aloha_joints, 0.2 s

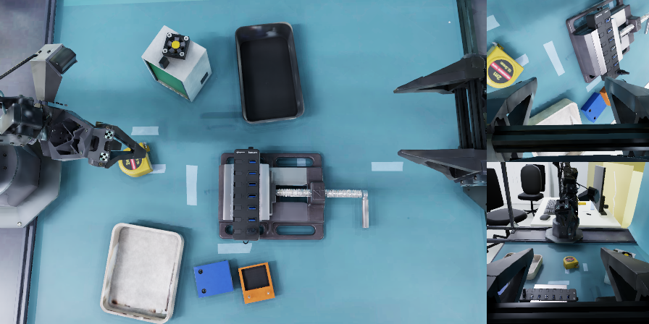R joints 0 -54 67 -1 -15 -1, 2 -181 322, 0 100 3, 100 0 3, 70. L joints 7 -43 61 -7 31 -60, 14 211 166, 2 -65 -76, -32 -72 61, 70. Camera -152 4 806, 22 3 -98, 0 -100 -3
[0.118, -0.758, 1.068, -0.127, 0.535, -1.051, 1.00, -0.007, -0.941, 1.176, -0.015, -0.258, -0.016, 0.99]

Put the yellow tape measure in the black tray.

[0.124, -0.610, 0.965, -0.061, 0.721, -1.352, 1.00, -0.007, -0.941, 1.176, -0.015, -0.258, -0.016, 0.99]
